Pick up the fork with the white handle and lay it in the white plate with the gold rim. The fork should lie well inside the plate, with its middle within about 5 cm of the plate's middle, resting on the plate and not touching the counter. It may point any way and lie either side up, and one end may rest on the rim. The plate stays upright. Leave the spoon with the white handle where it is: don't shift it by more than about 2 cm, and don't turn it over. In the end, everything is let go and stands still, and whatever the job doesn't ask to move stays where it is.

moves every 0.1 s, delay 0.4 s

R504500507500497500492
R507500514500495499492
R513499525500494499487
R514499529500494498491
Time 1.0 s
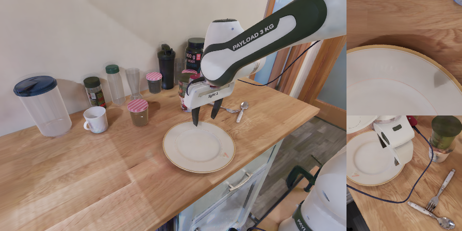C537 R529611387493600499583507555080e597497300

R515499530500494499487
R514499528500494499491
R514499528500494499487
R515498529500494498491
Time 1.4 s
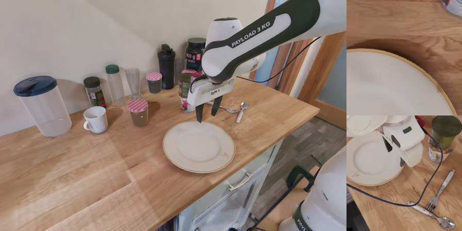C537 R532611393494600499579506561067e596497303

R515499529500494498487
R515499529500494499491
R515499529500494499500
R515498529500494499500
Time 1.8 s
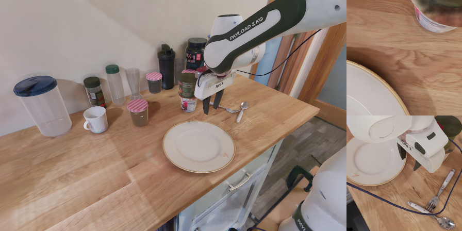C537 R538611405495600499573504568051e594497310

R514499529500494498500
R513499527500494498500
R508499517500497499500
R507499514500498500500
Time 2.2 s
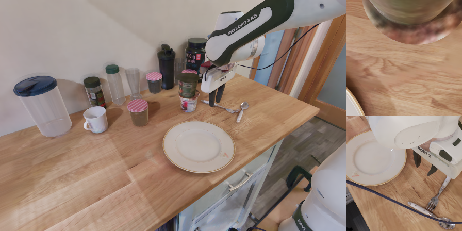C537 R545611417497600499567503574040e591498317

R507499513
R509499517500498500500
R507500514
R504499509
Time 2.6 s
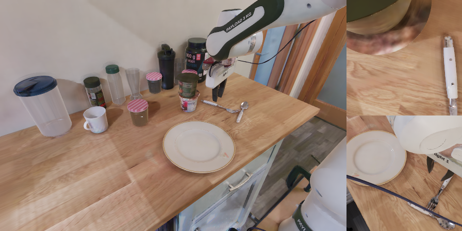C537 R549610426499600499562501578040e589500323

R503499507499499500500
R503500507
R503500508500499500500
R504500507
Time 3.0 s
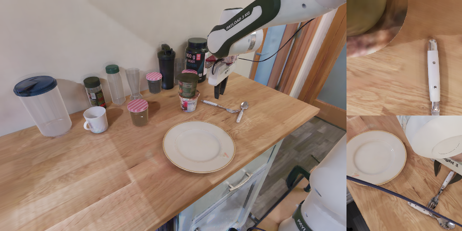C537 R552610431499600499561501579040e589500326

R504499507500499500500
R502500505
R500500502
hold
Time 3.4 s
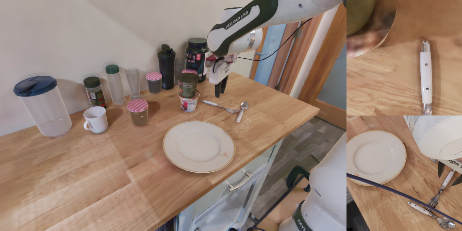C537 R553610434500600499560501580040e588501328

hold
hold
R498505500502500502500
R496510500503499505500
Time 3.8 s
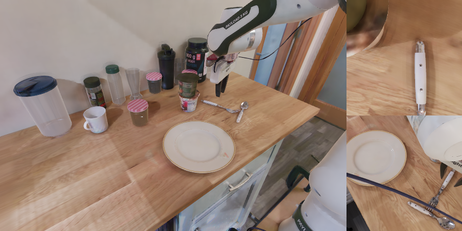C537 R554610435500600499559501581040e588501329

R494519501504499506500
R495520501504499506500
R496514502503499503500
R497512501502500503500
R498510501502500503500
R498513501503499503500
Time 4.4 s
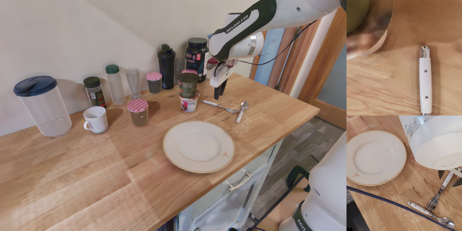C537 R552615435494600503558502581040e588501329

R499512501502499502500
R499505501
R499504501
R500505502
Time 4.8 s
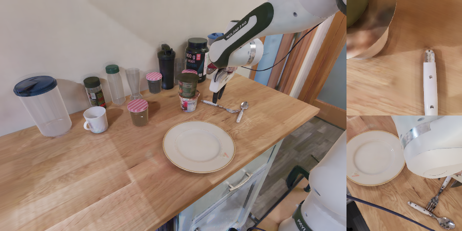C537 R551620435489599506558501582040e587502330

R500508501
R499509501
R499506501
R499503501501500501460
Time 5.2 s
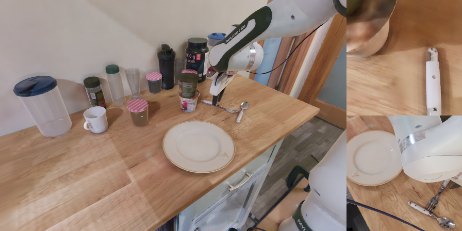C537 R551623435488599507557501582040e587502331

R500501501501500501460
R501500501500500500475
R501500500500500500487
R500500501500500500487
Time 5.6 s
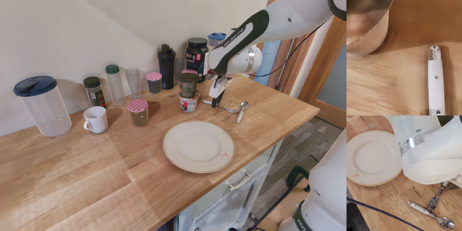C537 R551625435488599507557501582033e586503332

R500500501500500500487
hold
hold
hold
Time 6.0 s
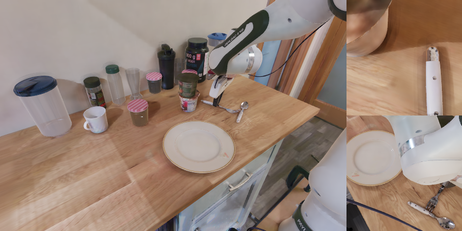C537 R551625436487599507557501582014e587503332

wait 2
R500491500
R500482500
R501471494
R502468488
R503476477
R504485470
R504494465
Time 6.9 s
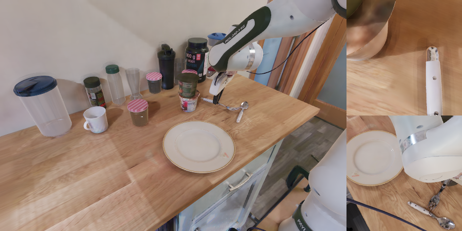C537 R550621436487599507557501582014e588502330

R503496465
R497499465502501501490
R493501465
R488502466
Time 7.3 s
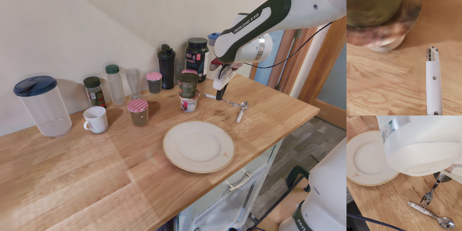C537 R552612427487599507557502582014e592499319

R485501468
R482500471501500501490
R481501471
R480502471
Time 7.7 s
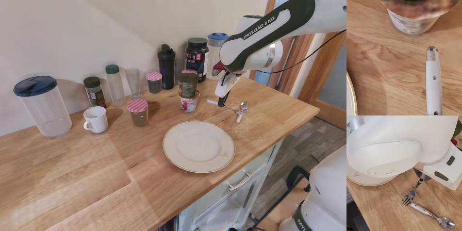C537 R550611413487599508557501582014e597497307

R478502472501501501490
R477502473
R477502474
R476502474501500502490
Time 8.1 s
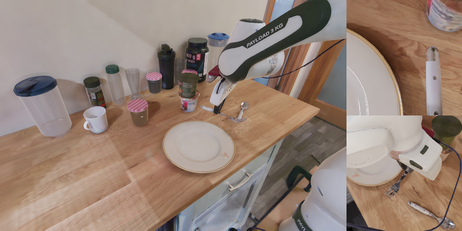C537 R543612401486599509557501582014e599498299

R475502475
R477503474
R478502476
R485501485
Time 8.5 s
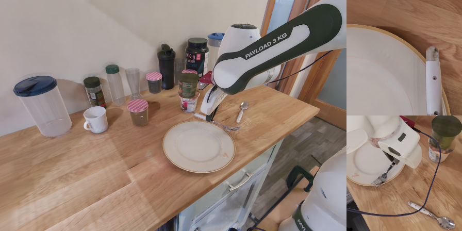C537 R533613390485598509557501582014e601498294

R489501488
R490501489501501501490
R488501486
R491501489
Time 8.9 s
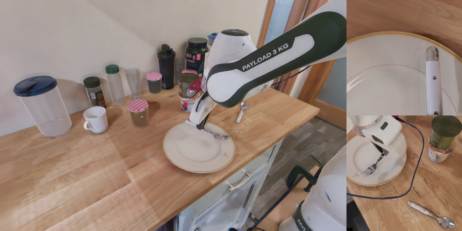C537 R524614380484598510557501582014e601498292

R494500493
R494500494
R494500493
R494500494
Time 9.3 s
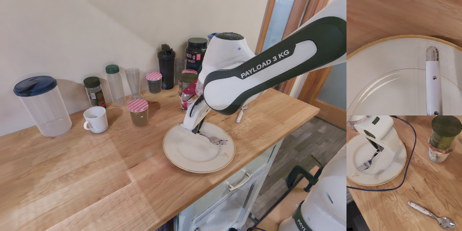C537 R519614376484598511557500582014e601499291

R494500494
R494500495
R496501497
R499501499
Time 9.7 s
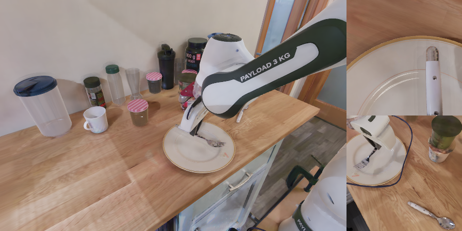C537 R517614373484598511557500582014e601499290

hold
hold
hold
R501505500
